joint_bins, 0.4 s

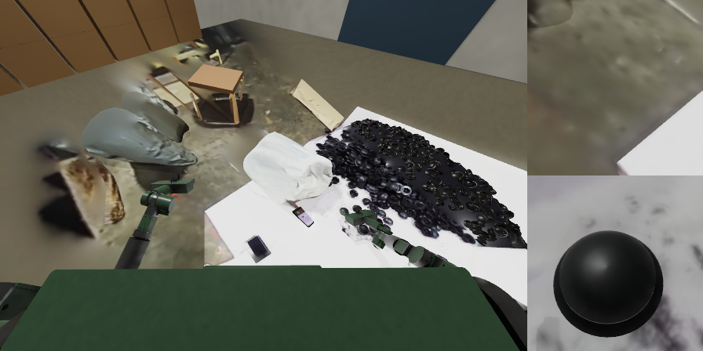R joints 121 -68 -58 5 91 34 -132, 600 -564 49, 70 16 -70, 23 -97 0, 86. L joints -84 -86 103 -111 10 60 -16, 629 403 355, 73 1 -69, 2 -100 0, 86. Torso joints 331. Base. Camera 144 -1 1064, 59 -1 -81, -1 -100 0

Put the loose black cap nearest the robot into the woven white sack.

130 128 132 134 137 131 113 255 124 129 129 118 126 141 129 255 111 128 128 128
